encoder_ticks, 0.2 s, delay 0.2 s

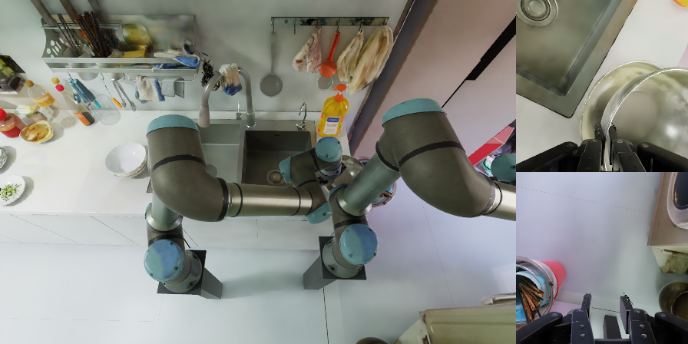R joints 3 -85 109 -114 -90 -186, 111 -807 351, 0 0 -100, -100 -7 0, 33. L joints 18 -68 103 -142 -85 79, 280 -302 299, 14 -28 -95, 38 -87 32, 8. Camera -187 15 1229, 50 -3 -87, -8 -100 -2
2087,1078,3285,752,1024,-69,33,2247,1271,3220,427,1076,2946,8

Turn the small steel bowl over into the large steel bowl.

2087,1078,3285,752,1024,-69,32,2245,1295,3234,395,1078,2939,0
